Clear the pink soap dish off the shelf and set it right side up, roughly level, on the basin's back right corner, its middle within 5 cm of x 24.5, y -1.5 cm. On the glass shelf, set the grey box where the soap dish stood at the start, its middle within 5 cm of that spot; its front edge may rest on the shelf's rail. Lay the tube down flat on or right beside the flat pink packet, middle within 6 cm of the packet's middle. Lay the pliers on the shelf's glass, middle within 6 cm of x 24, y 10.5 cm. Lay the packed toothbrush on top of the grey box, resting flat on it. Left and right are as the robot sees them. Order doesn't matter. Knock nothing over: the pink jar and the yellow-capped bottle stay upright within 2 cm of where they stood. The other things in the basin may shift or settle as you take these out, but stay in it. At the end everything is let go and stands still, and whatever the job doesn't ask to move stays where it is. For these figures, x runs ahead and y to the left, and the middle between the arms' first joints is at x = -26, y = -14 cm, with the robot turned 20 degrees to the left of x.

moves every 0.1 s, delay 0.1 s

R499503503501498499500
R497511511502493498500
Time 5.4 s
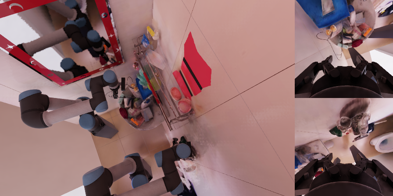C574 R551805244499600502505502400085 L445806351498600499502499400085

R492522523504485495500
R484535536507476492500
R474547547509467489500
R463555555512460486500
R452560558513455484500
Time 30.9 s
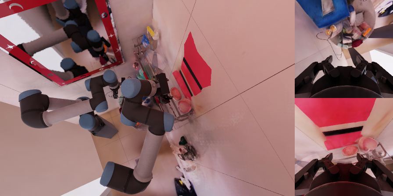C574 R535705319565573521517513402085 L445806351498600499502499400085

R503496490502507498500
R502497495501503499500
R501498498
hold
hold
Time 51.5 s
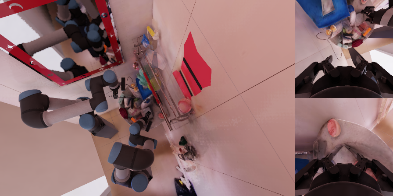C574 R508874313539581545467557425085 L445806351498600499502499400085

R502519504
R502519504
R502517504
R502515504
R502513504
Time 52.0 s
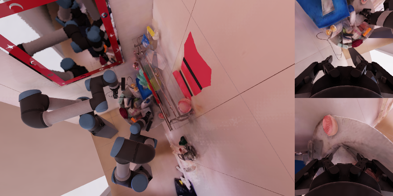C574 R509879314539581545467557425085 L445806351498600499502499400085

R501512503
R501510503
R501508502
R501507501
R501506501
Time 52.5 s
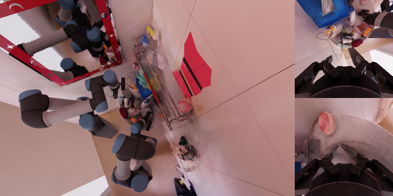C574 R509882315539581545467557425085 L445806351498600499502499400085

R501506501
R501505501
R501504501
R500503502
R500502502
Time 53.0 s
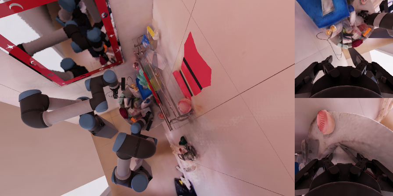C574 R509884315539581545467557425085 L445806351498600499502499400085

R500501502
R499500502
R499500503
R499498502
R499497502
R499495502
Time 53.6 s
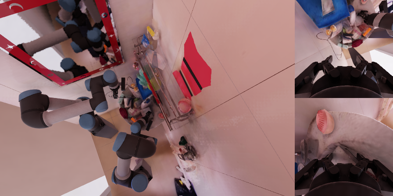C574 R509884315539581544467557425085 L445806351498600499502499400085

R498494502
R498493502
R498492502
R497492503497493499500
R496491505494488497500
